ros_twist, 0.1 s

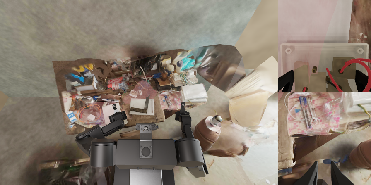R 398 -279 130, 66 1 -75, 0 -100 -1, 19. L 376 217 75, 35 13 -93, 37 -93 1, 87. Camera -184 15 1275, 56 2 -83, 1 -100 -2

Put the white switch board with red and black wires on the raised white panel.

right_twist: {linear: {x: 0.000, y: 0.000, z: 0.000}, angular: {x: 0.00, y: 0.00, z: 0.00}}
right_gripper: {position: 0.020}
left_twist: {linear: {x: 0.003, y: -0.003, z: -0.003}, angular: {x: 0.01, y: -0.03, z: -0.09}}
left_gripper: {position: 0.100}
